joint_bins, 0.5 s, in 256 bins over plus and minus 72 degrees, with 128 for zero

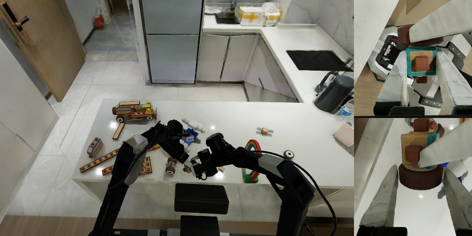R joints 39 110 -72 17 16 -81, 303 -24 166, 21 57 -79, 77 40 50, 51. L joints -34 130 -112 59 -39 8, 302 10 180, -25 -62 -74, -62 -49 62, 31. Camera -76 50 957, 64 2 -77, 4 -100 1

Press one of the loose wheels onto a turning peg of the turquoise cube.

128 128 128 127 128 128 195 128 128 128 128 128 128 0
